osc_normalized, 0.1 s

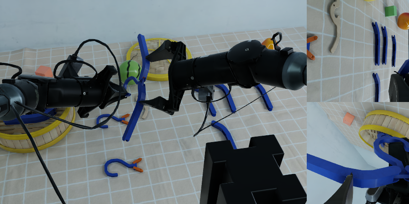R 393 5 202, 49 71 -50, -85 27 -46, 99. L 427 69 146, 45 -73 -51, 4 -55 83, 6. Camera -111 76 647, 70 -11 -71, -16 -99 0

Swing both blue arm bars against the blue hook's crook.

[0.037, 0.037, -0.046, 0.000, 0.000, 0.000, -0.99, 0.002, 0.003, -0.001, 0.000, 0.000, 0.000, 1.00]
